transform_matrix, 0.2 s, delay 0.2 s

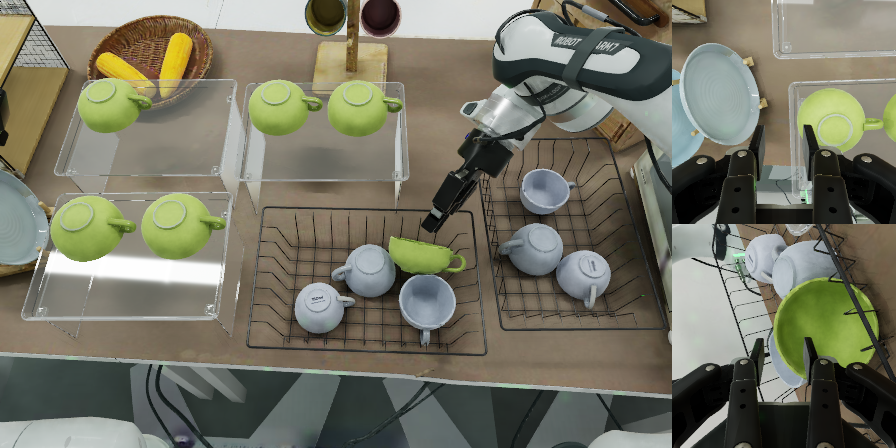R 394 -107 123, -63 53 -57, 45 -34 -82, 36. L 393 516 323, 8 5 -100, 1 -100 -5, 31. Camera -8 4 855, 47 6 -88, 6 -100 -3
right matrix: 0.628 0.454 -0.632 0.394 0.778 -0.342 0.527 -0.107 0.023 -0.823 -0.568 0.123; gripper: 0.036
left matrix: 0.997 0.013 0.075 0.393 0.009 -0.999 0.054 0.516 0.076 -0.053 -0.996 0.323; gripper: 0.031

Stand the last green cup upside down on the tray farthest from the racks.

right matrix: 0.639 0.454 -0.620 0.389 0.768 -0.349 0.536 -0.102 0.027 -0.820 -0.572 0.131
left matrix: 0.997 0.014 0.074 0.393 0.010 -0.999 0.053 0.516 0.075 -0.053 -0.996 0.323; gripper: 0.030
